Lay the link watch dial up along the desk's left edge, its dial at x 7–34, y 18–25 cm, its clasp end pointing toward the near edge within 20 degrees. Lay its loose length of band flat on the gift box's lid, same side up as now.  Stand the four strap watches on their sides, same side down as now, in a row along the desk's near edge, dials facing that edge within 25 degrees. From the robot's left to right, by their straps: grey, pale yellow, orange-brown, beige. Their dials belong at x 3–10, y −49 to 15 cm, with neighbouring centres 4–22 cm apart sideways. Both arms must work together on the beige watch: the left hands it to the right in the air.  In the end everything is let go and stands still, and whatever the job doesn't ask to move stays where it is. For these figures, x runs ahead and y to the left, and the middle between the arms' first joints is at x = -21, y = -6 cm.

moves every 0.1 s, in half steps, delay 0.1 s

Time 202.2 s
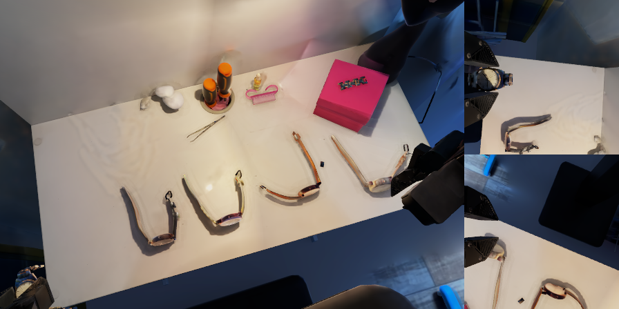C570 R574656287492599494439500579022e643574236 L433629249488592537595500532033e396571157

hold
hold
hold
hold
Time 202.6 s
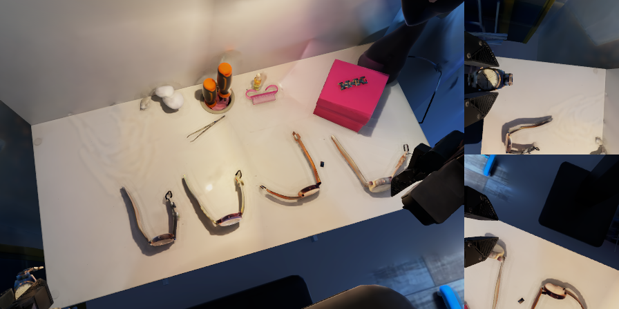C570 R574656287492599494439500579022e643574236 L433629249488592536595500532033e396571157

hold
hold
hold
hold
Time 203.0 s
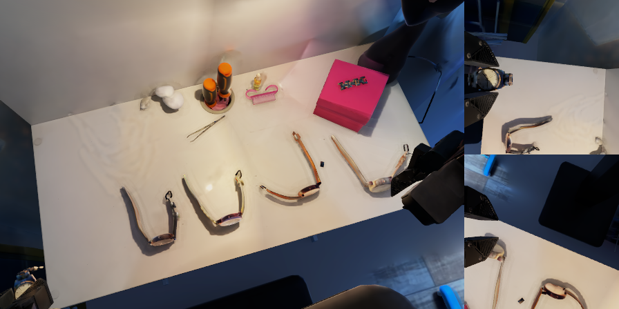C570 R574656287492599494439500579022e643574236 L433629249488592536595500532033e396571157

hold
hold
hold
hold
